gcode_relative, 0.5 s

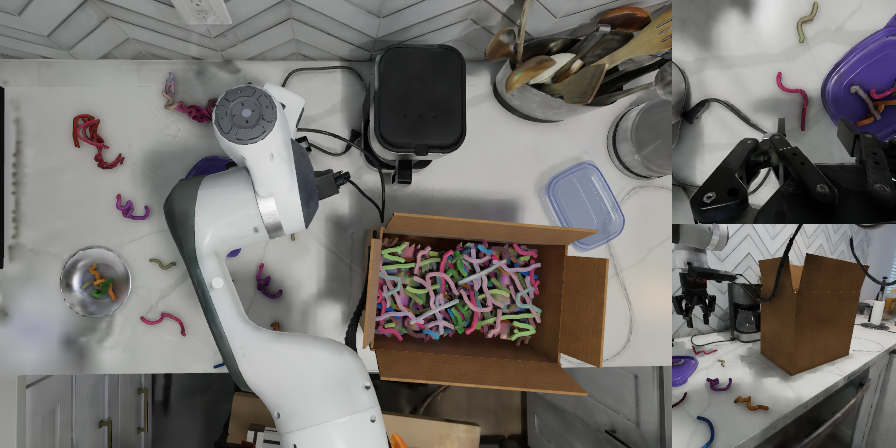R 656 262 116, -1 0 -100, -48 88 0, 55. Camera 542 154 967, 3 -2 -100, 15 -99 3

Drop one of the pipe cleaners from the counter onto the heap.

G91 G1 X4.2 Y6.2 Z-14.0 A0.0 B0.0 C0.0 S55.2
